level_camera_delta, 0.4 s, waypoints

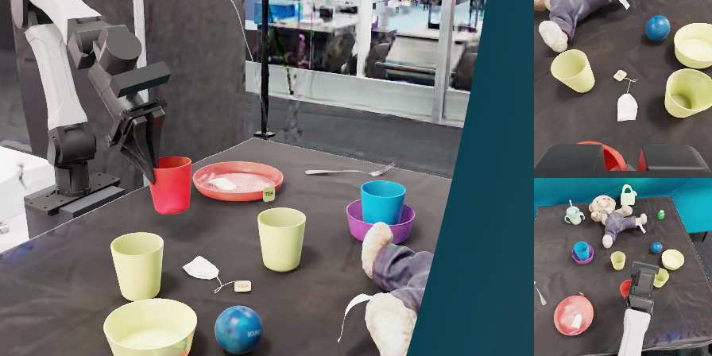R -186 440 1123, 52 69 -50, -76 11 -64, 5. Camera 568, 0 37 93, 100 0 0

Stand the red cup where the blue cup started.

R493543512507499503495
